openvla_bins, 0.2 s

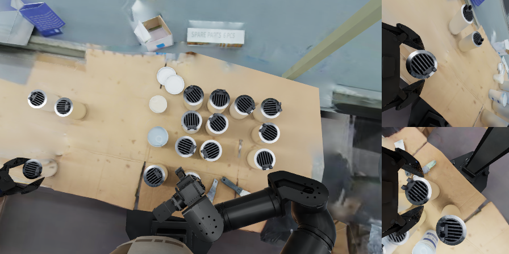R -4 221 882, -1 11 99, -60 -80 9, 92. L -654 177 963, 45 -28 85, 64 77 -8, 92. Camera 980, 0 -11 -99

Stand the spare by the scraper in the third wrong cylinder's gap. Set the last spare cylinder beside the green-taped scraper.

128 128 130 129 128 128 172 128 128 130 127 128 128 173
